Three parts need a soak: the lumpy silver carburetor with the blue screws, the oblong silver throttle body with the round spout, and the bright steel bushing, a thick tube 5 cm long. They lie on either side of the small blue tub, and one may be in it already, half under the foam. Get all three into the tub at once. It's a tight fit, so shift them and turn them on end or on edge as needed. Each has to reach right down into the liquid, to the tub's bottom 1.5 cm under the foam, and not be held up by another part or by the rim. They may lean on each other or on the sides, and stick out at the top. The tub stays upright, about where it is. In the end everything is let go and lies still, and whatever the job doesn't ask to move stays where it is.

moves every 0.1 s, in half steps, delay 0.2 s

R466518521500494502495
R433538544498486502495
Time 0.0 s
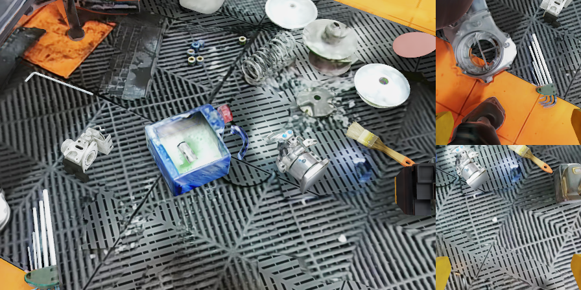C557 R586637322501587548600498501094 L408639314500589546600499502094

R405554561496482504491
R400560570496484504494
R406560575498488502491
R406556575502488502494
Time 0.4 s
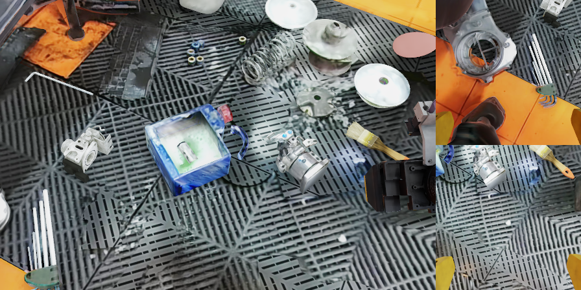C557 R575643327494589546599500512087 L408639314500589546600499502094

R406554577502488502491
R404554577502488502494
R402556577502486502491
R400552576502486504493
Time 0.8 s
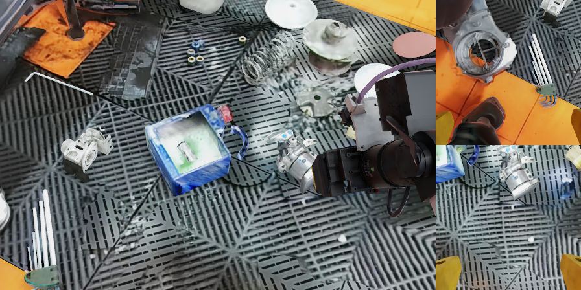C557 R558653338488590543597502522077 L408639314500589546600499502094

R400546578504484504491
R398540580506484505494
R394538580505482507491
R390540575503482506493
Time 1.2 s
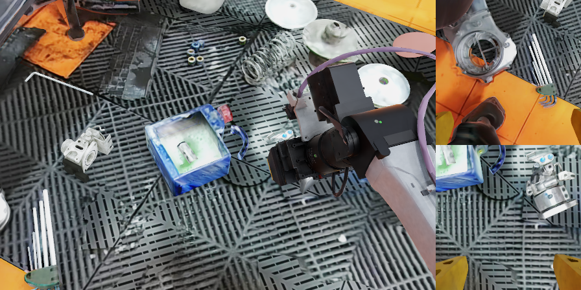C557 R543665348484591538595503532066 L408639314500589546600499502094

R390542573501480506491
R388546571501480508494
R387548567499478508491
R387550563497478508494
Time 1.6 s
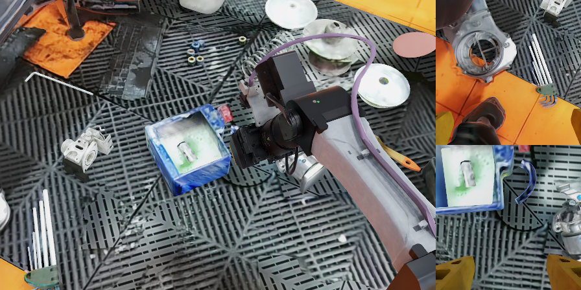C557 R527673361480591537591504540055 L408639314500589546600499502094

R385552561497476506491
R388558553494474503494
R421554528492480501495
R453552503490484499500
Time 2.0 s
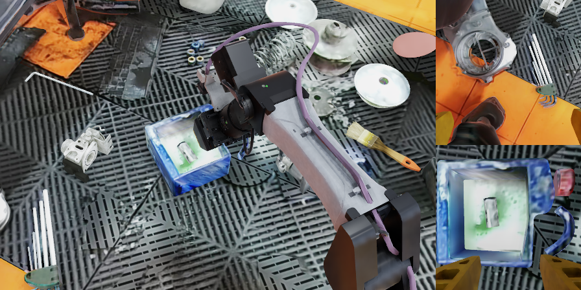C557 R509681374473589536587507549045 L408639314500589546600499502094

R486536479488490497500
R494514483492494499500
R493510487494494499500
R493510487494494499500
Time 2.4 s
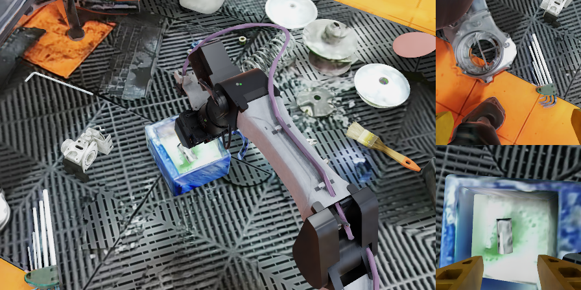C557 R502687378471590533584508554042 L408639314500589546600499502094

R493510487496494500500
R493508489496496500500
R493508489496496500500
R493504491
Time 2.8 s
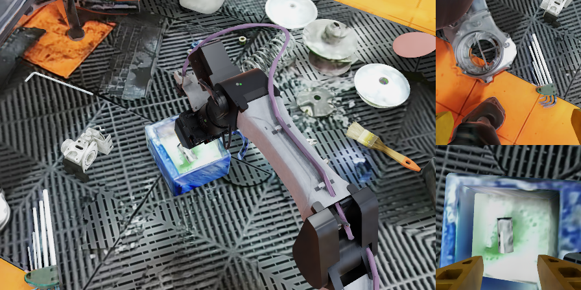C557 R502687378470590533584508554042 L408639314500589546600499502094

R493506491
R493504491
R493504491
R493506491
R493504491
R493506491
R493504491
R493506491
R493504491
R485534492501498494495
R477558492503498488495
R475564491503500488500
R474554499507500491500
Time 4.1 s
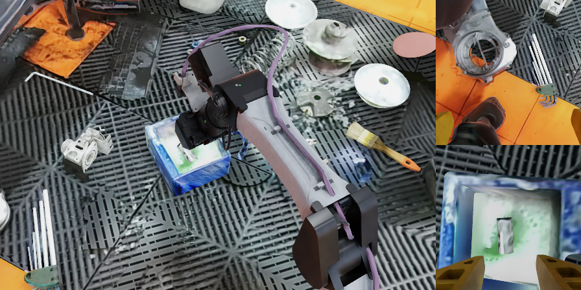C557 R502690377471590532584508554039 L408639314500589546600499502094

R479544512509502495500
R488548515507504495500
R493546511505504494500
R493550507501502494500
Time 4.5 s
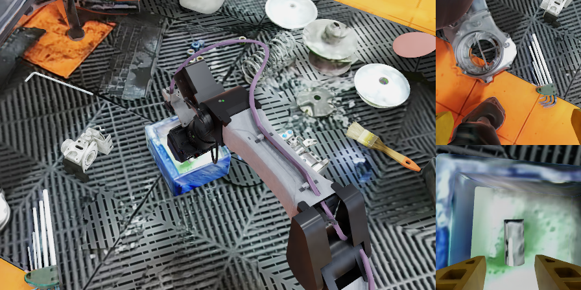C557 R498697377474590534583503556038 L408639314500589546600499502094

R494552503
R492548501
R492544499
R492540499
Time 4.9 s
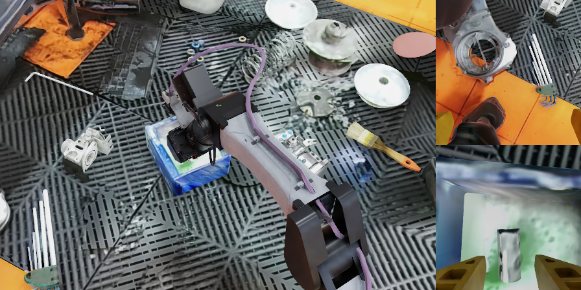C557 R498701379475590536584501555038 L408639314500589546600499502094

R492542499
R494546497
R494542495
R494532495
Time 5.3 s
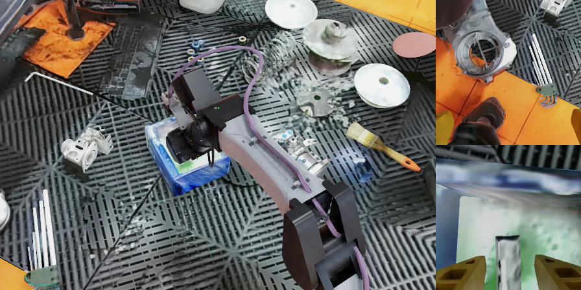C557 R497703380475590536584501555038 L408639314500589546600499502094

R497526494
R497526494
R497526492
R497526492
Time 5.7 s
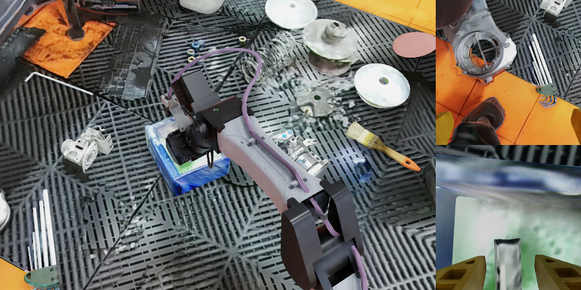C557 R497704380475590537584501555038 L408639314500589546600499502094

R497526492
R497526492496500496500
R497526492496500496500
R497526492496500496500
R497528490496500496500
R499528490494500495500
R497524490494500495500
R499518494
R497514494
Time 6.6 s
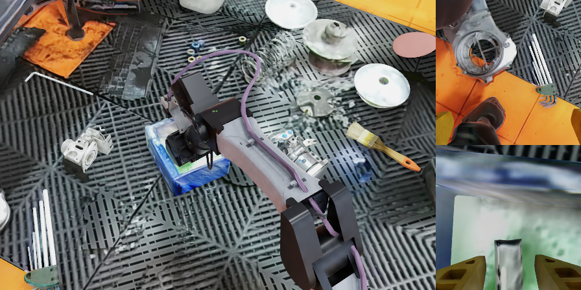C557 R497706380475590536584501555038 L408639314500589546600499502094

R497510494
R496508496
R496508496
R496508496
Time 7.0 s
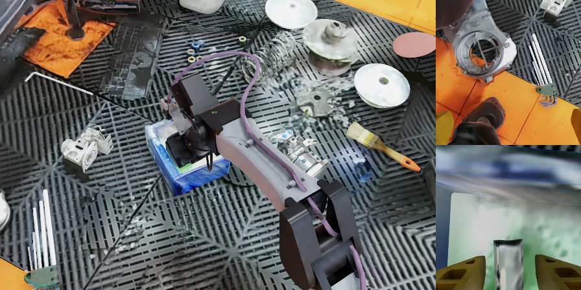C557 R497707380476590536584501555038 L408639314500589546600499502094

R496508496
R496506496
R496506496
R496506496
R496506496
R496506496
R496506496
R496506496
R496512496
R496518496
R496518496
R496520496
R496520496
R497520494
R499520494
R499520494498500498463
R499520494498500498463
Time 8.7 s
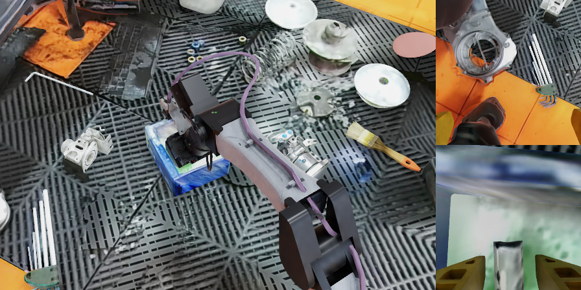C557 R497707380475590536584501555038 L408639314500589546600499502094

R499518492496500498479
R499518492496500498478
R499518492496500496478
R499518492
R499518492
R499518492
R499518492
R499518492
R499518492
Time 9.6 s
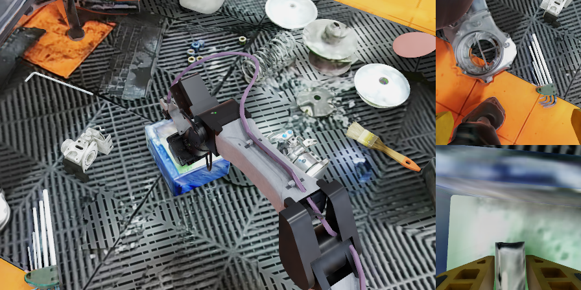C557 R497707380476590536584501555023 L408639314500589546600499502094

R499518492
R499518492
R501518492
R499518492
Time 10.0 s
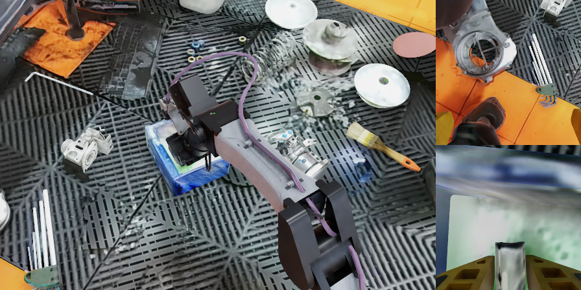C557 R497707380476590537584499555023 L408639314500589546600499502094

R499518492
R499518492
R499518492
R499518492496500500514
R501518492496500500508
R501518492496500500507
R500506496
R498492502
R500492502
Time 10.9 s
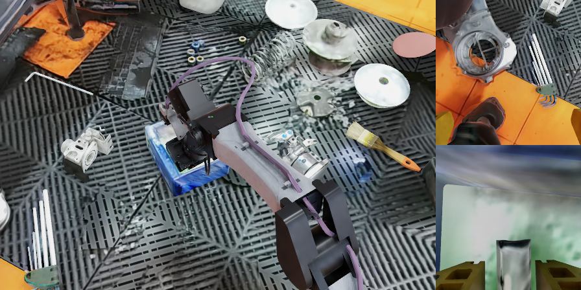C557 R497710379478591535584500555032 L408639314500589546600499502094

R500494502
R500500500
R500504500
R502506498
R502506496
R505506494
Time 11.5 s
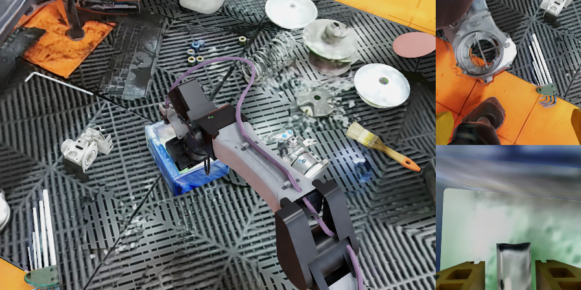C557 R497710379477590536584500554032 L408639314500589546600499502094

R505506492
R505506492
R505506492
R505506492
R505506492
R505506492
R505506492
R505506492
R505506492
R505506492
R505506492
R507506493
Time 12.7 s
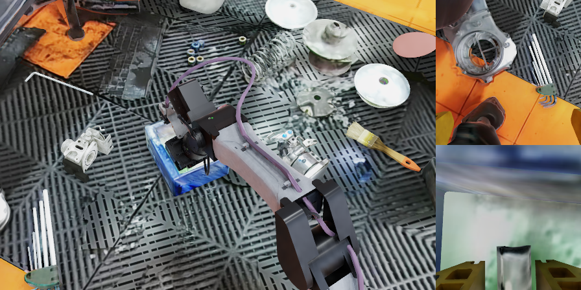C557 R496710380476590537584500554032 L408639314500589546600499502094

R507506493
R507506493
R507506493
R505506492496500498469
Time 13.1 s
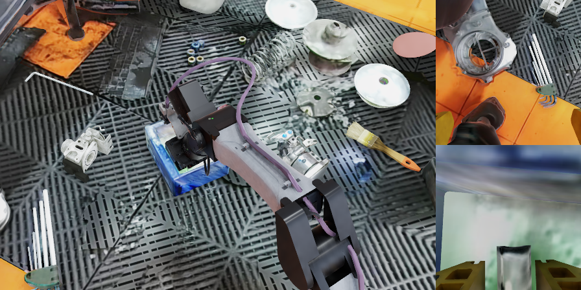C557 R496710380476590537584500554032 L408639314500589546600499502094

R507506493496500498469
R507506493496500498478
R507506493496500498478
R507506493496500498478
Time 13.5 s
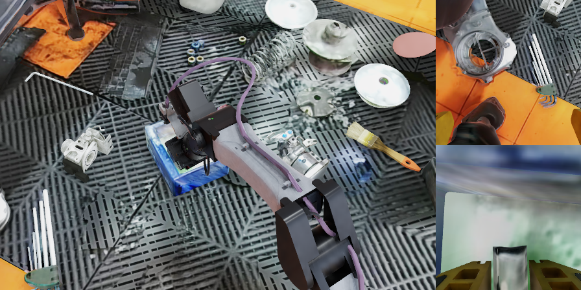C557 R496710380476590537584500554024 L408639314500589546600499502094

R507506493
R507506493
R507506493
R507506493
R507506493
R507506493
R507506493
R507506493
R507506493
R507506493
R507506493
R507506493
R507506493
R505486494495502506490
R502466496495506512490
R497462506496512524490
R490458515494516536490
R478458522496516544490
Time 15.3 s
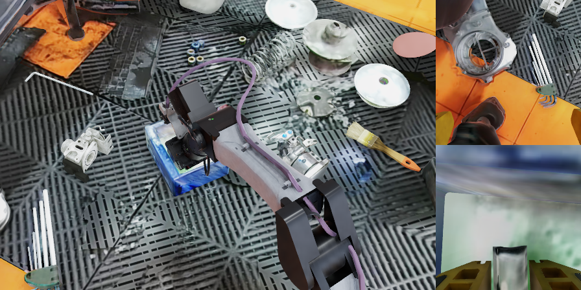C557 R496710380476589537585501553024 L408639314500589546600499502094

R471458529497516548490
R473460527500512538490
R469468527503506528490
R469474527506504521490
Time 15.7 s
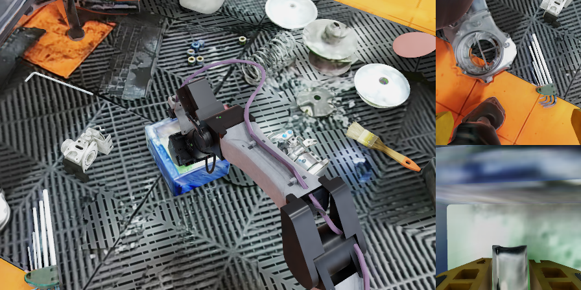C557 R495709380467587535588515546024 L408639314500589546600499502094

R469476533508502517490
R470480535509500515490
R475486534509500513490
R479490528507500511490
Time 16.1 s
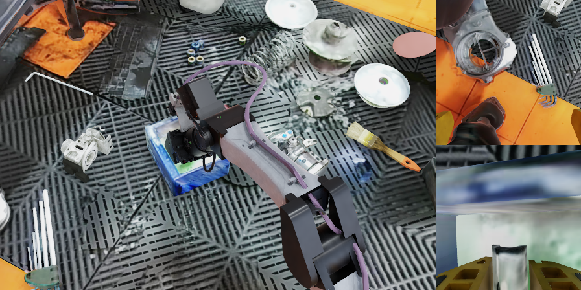C557 R493709382462586535588521543024 L408639314500589546600499502094

R481496524507500509490
R482498522507500507490
R484498519505500507490
R486498519505500507490
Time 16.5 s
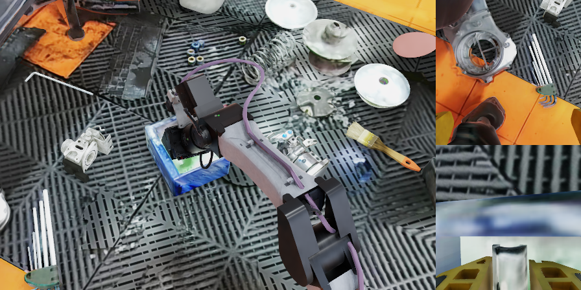C557 R491709384460584536588523543024 L408639314500589546600499502094

R486498517505500507490
R488498515506498505490
R488498515506498505490
R488498515506498505490
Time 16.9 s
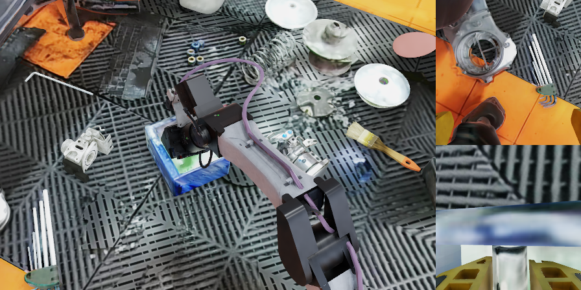C557 R491709384460584537588523543024 L408639314500589546600499502094

R486498515506498505514
R488498515506498505507
R489498511504498504505
R493500507
R493500505
R493500505
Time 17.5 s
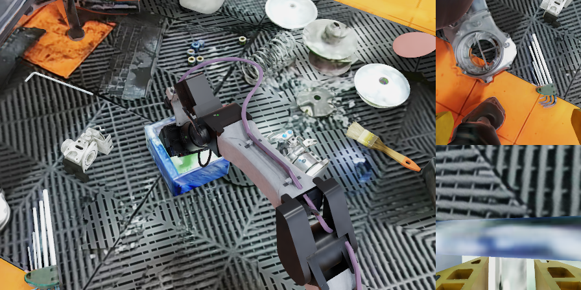C557 R490709385459583538587523543030 L408639314500589546600499502094

R493500505
R493500505
R496500504
R496500504
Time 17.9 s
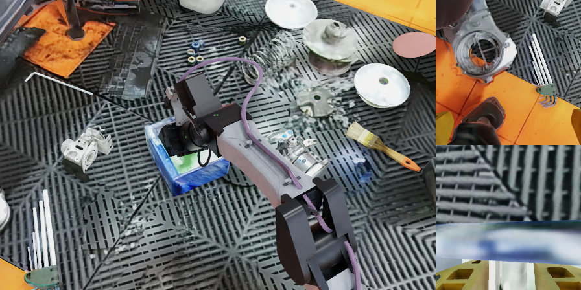C557 R490709385459583538587523543030 L408639314500589546600499502094

R496500504
R496500504
R496500504
R496500504
R496500504
R496500504
R496500504
R496500504
R496500502
R496500502
R507472495 L519528532506508499495
R516444485 L538554564512516497495
R531410471 L555576592519522496492
R548374461 L557572610526524497495
R561340454506500503500 L558564622535524495492
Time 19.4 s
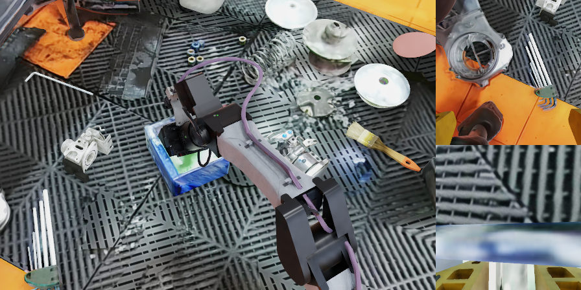C557 R490709385459583537587523543030 L412646318503589545600499496089

R562308460515498508500 L558562628537524494494
R567302450523496506507 L559564631537524494492
R565314436528492505507 L561562631537524494495
R561346412532486499516 L563560631537526494492
